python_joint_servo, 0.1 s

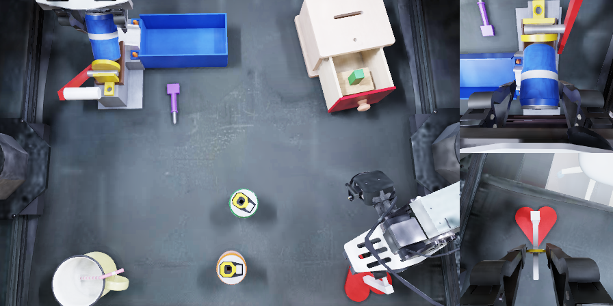R joints 26 -11 39 22 59 90, -191 -249 117, -33 -9 -94, -26 96 -1, 24. L joints 48 2 21 -1 65 -41, 251 231 123, 1 -2 -100, 2 100 -2, 62. Camera -108 3 744, 18 0 -98, -2 -100 0
right.servo_j([0.449, -0.201, 0.689, 0.391, 1.032, 1.569])
right.gripper.move(0.024)
left.servo_j([0.841, 0.041, 0.363, -0.012, 1.137, -0.717])
left.gripper.move(0.062)

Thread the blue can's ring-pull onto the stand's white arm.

right.servo_j([0.487, -0.192, 0.682, 0.394, 1.016, 1.598])
right.gripper.move(0.000)
left.servo_j([0.840, 0.045, 0.361, -0.007, 1.148, -0.728])
left.gripper.move(0.063)
